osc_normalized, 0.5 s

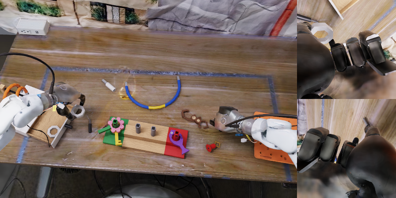R 533 -296 54, 46 -20 -87, -40 -92 0, 27, tips -1 -143 243, -1 -180 244, 9 -146 145, 33 -145 138, 48 -147 128. L 510 287 114, 0 1 -100, 97 -24 0, 48, tips -41 141 234, -40 200 233, -13 155 133, 7 158 128, 24 168 121. Camera -8 -32 1105, 51 4 -86, 8 -100 0

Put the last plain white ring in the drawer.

[0.000, 0.000, 0.000, 0.000, 0.000, 0.000, 0.38, 0.000, 0.000, 0.000, 0.000, 0.000, 0.000, 0.000, 0.000, 0.000, 0.000, 0.000, 0.000, 0.000, 0.000, 0.000, 0.062, 0.372, -0.150, -0.003, -0.004, 0.261, 1.00, 0.000, 0.000, 0.000, 0.000, 0.000, 0.000, 0.000, 0.000, 0.000, 0.000, 0.000, 0.000, 0.000, 0.000, 0.000]
